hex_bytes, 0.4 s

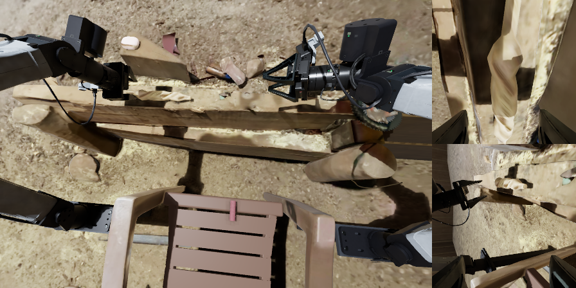R 131 372 309, -89 38 27, 42 90 9, 65. L -295 466 370, 18 92 35, 5 -37 93, 55. Camera 564, -3 94 35, 100 4 0

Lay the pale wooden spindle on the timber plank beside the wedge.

8047FA80080080080053D8117D27797F780D8026E0
